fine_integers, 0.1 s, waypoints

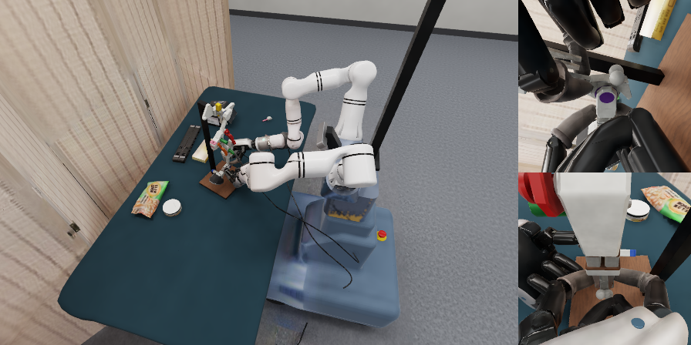R 468 -3 122, 35 79 -50, 92 -39 2, 14, tips 14 97 114, 4 114 148, -8 77 94, -25 82 78, -43 76 77. L 482 23 95, 99 -14 -6, -9 -25 -96, 15, tips 17 97 112, 44 112 140, 34 76 79, 51 74 70, 61 81 51. Camera 133 785 1053, 15 -63 -76, -97 -24 0
46781,-310,12170,-19374,-13041,-11364,1355,1413,9652,11357,449,11405,14800,-801,7742,9382,-2471,8159,7752,-4318,7557,7712,48212,2334,9486,-13880,12346,-14653,1530,1665,9676,11190,4387,11224,13952,3422,7560,7872,5095,7444,6980,6084,8050,5132

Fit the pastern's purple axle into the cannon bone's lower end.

46668,-203,12018,-19383,-13064,-11259,0,1410,9643,11387,449,11388,14793,-801,7742,9382,-2471,8160,7751,-4316,7559,7699,48123,2194,9175,-14894,12074,-15243,0,1724,9635,11315,4377,11133,13917,3418,7561,7865,5092,7444,6975,6084,8050,5131
